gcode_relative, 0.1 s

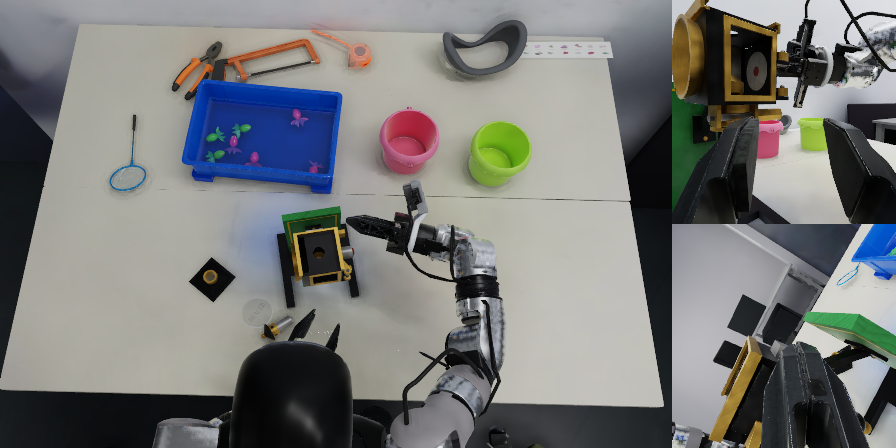R 349 -62 216, 24 97 1, 50 -12 -86, 0. L 196 -18 148, 78 -44 45, -49 -87 0, 38. Camera 24 -32 1079, 35 0 -94, 2 -100 1

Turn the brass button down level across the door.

T1 G91 G1 X-0.8 Y3.1 Z0.0
T2 G91 G1 X0.0 Y0.0 Z0.0 A0.0 B0.0 C0.0 S39.0
